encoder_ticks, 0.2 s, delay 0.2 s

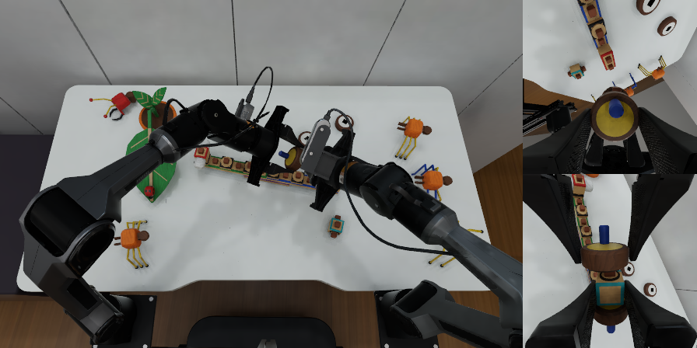R joints 31 74 -46 -5 27 -33, 284 -124 205, 53 33 -78, 83 -40 39, 31. L joints -37 110 -85 -46 50 -73, 297 -75 216, -6 -74 -67, 86 -38 34, 52. Camera -1 -1 854, 38 -1 -93, -2 -100 1
2403,2888,1527,1989,2360,1671,31,1627,3296,1086,1523,2621,1216,52

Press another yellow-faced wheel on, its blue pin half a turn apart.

2403,2888,1527,1989,2360,1671,0,1626,3298,1073,1534,2620,1217,11
